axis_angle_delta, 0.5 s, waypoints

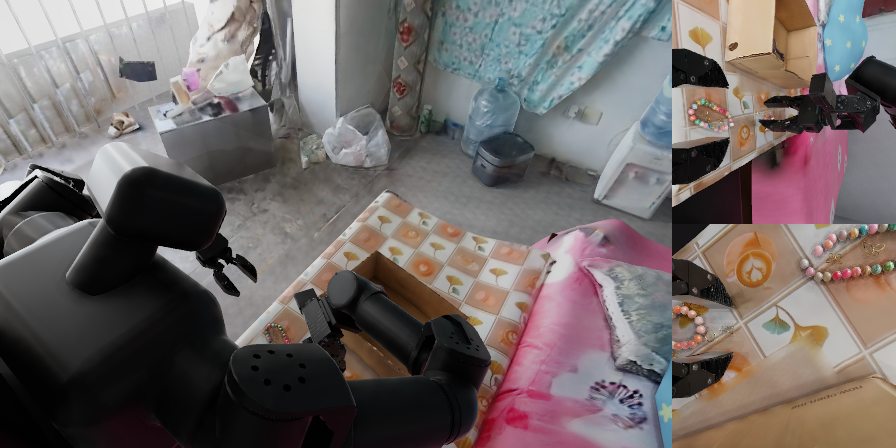R 265 -87 23, 1 0 -100, 85 -52 1, 21. L 291 189 137, -6 -94 -34, -100 6 0, 20. Camera -53 -360 963, 57 43 -70, 60 -80 0

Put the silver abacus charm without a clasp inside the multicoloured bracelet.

right position: -0.1 -0.1 -1.2; rotation: 0.16 0.30 -0.94 1.7; gripper: 2.2
left position: 0.0 0.0 0.0; gripper: 1.9
